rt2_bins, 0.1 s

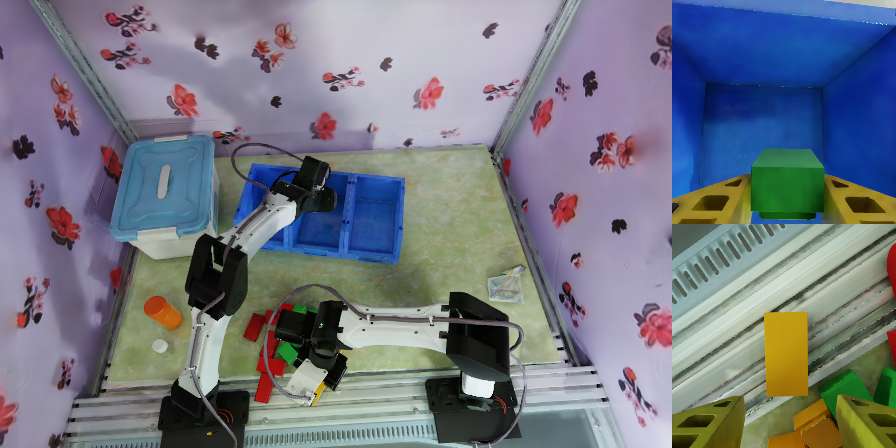R 47 43 76, -26 18 -95, 54 84 1, 46. L 507 12 105, 55 -26 -80, -21 -96 17, 31. Camera -105 -3 953, 53 -2 -85, -6 -100 -2

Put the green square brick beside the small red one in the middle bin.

0 128 128 128 129 128 128 133 128 128 127 128 129 129 254
